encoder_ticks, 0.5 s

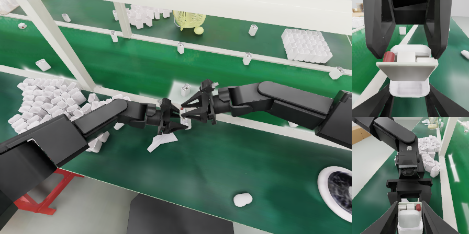R joints -45 36 75 -87 -44 37 3, 483 -1 174, 1 94 -35, 100 -1 0, 34. L joints 32 -27 -59 71 22 -49 11, 482 -4 100, 0 -96 -26, -100 0 -1, 42. Torso joints 40. Base. Camera 218 24 593, 50 1 -87, 1 -100 0
1531,2453,2903,1056,1550,2468,2080,34,2411,1745,1381,2861,2293,1487,2178,42,40,0,0,2048

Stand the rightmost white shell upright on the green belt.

1531,2448,2903,1056,1557,2463,2080,23,2411,1745,1380,2860,2293,1487,2179,30,40,0,0,2048
